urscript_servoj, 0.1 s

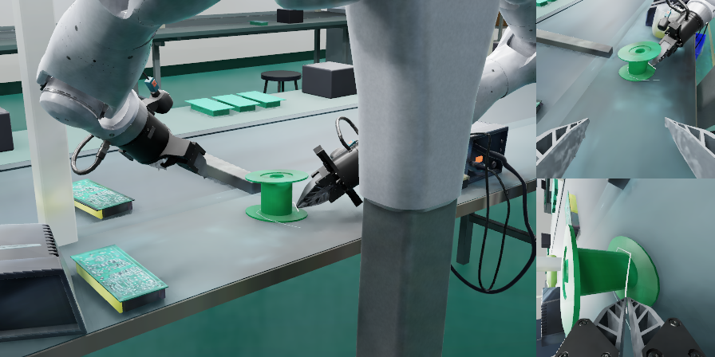R joints -70 -34 3 -122 113 -17 -17, 226 25 28, 42 68 -60, -18 -59 -79, 0. L joints 8 24 26 -118 -40 -7 -50, 223 276 138, 27 -70 -67, -93 -36 0, 82. Camera -643 759 460, 76 -57 -32, -60 -80 0
servoj([-1.2301, -0.5850, 0.0582, -2.1348, 1.9740, -0.2888, -0.2894]) # right
rq_move(254) # right
servoj([0.1481, 0.4195, 0.4534, -2.0521, -0.6969, -0.1292, -0.8736]) # left
rq_move(2) # left

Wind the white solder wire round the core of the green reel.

servoj([-1.2292, -0.5855, 0.0573, -2.1351, 1.9733, -0.2888, -0.2897]) # right
rq_move(255) # right
rq_move(0) # left
